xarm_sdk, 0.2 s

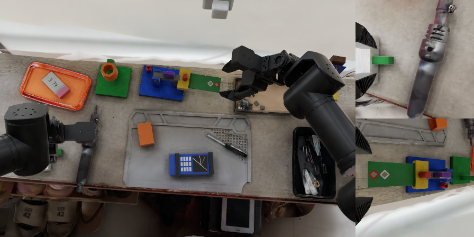R 553 -71 85, 8 60 -79, 99 -11 2, 65. L 344 408 62, -3 17 -98, -99 -14 1, 39. Camera 155 48 1155, 26 1 -97, 4 -100 0
right.set_servo_cartesian([552.6, -71.5, 85.1, 178.4, -37.3, 84.7])
right.set_gripper_position(585)
left.set_servo_cartesian([344.0, 407.8, 62.0, 179.6, 10.0, -82.1])
left.set_gripper_position(349)

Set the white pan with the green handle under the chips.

right.set_servo_cartesian([552.5, -71.5, 85.0, 178.4, -37.4, 84.7])
right.set_gripper_position(597)
left.set_servo_cartesian([343.5, 407.7, 59.6, 179.5, 10.0, -82.3])
left.set_gripper_position(352)
